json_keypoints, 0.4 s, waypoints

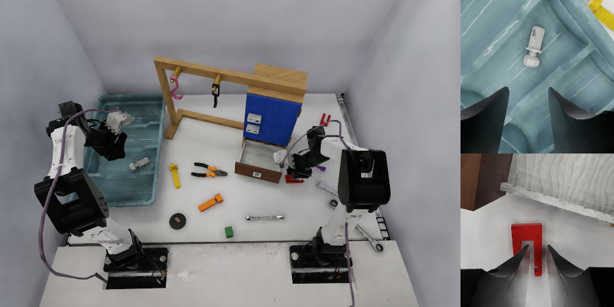R 307 -259 21, 6 49 -87, 100 2 8, 20. L 339 384 161, 44 -36 -82, -66 -75 -2, 48. Camera -167 10 942, 53 -2 -85, -2 -100 1
{"right": {"points": [299.4, -318.1, 125.4, 286.6, -259.4, 19.5, 326.8, -258.6, 22.8]}, "left": {"points": [285.9, 427.8, 259.5, 316.2, 358.7, 160.1, 361.2, 410.1, 161.6]}}

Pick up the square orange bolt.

{"right": {"points": [298.0, -322.6, 146.2, 283.0, -264.3, 40.0, 327.9, -263.3, 43.8]}, "left": {"points": [285.9, 427.8, 259.3, 316.0, 358.4, 160.0, 361.5, 410.4, 161.5]}}
